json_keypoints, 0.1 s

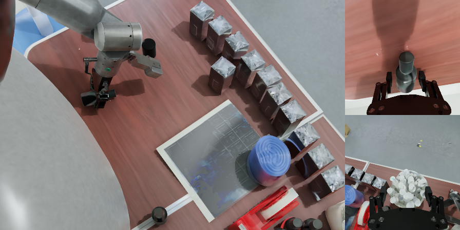R 467 -327 315, 79 23 -57, 27 -96 -2, 69. L 196 293 28, -32 12 -94, -32 -95 -1, 47. Camera 125 -184 974, 20 32 -93, 85 -53 0
{"right": {"points": [372.2, -355.3, 382.9, 454.8, -284.5, 315.4, 479.0, -370.5, 313.8]}, "left": {"points": [233.9, 278.7, 141.2, 184.9, 260.7, 28.0, 206.4, 324.6, 28.6]}}

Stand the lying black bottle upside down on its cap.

{"left": {"points": [214.8, 285.5, 144.6, 178.3, 262.3, 27.5, 200.3, 327.5, 27.9]}}
